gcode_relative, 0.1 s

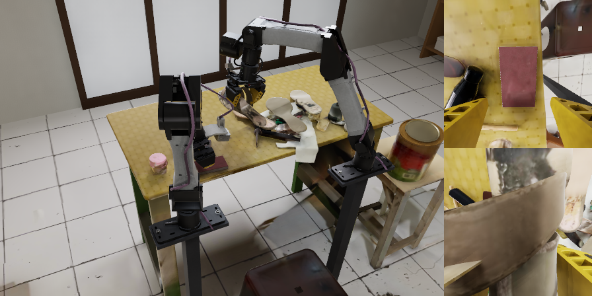R 293 -7 158, -4 16 -99, 8 -98 -16, 63. L 203 173 51, -4 -24 -97, -100 8 2, 82. Camera -729 521 874, 72 -32 -62, -40 -92 0

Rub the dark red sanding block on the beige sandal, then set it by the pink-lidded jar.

T1 G91 G1 X-0.2 Y-0.5 Z-0.4 A0.0 B0.0 C0.0 S22.3
T2 G91 G1 X0.2 Y-1.4 Z-4.7 A0.0 B0.0 C0.0 S82.5
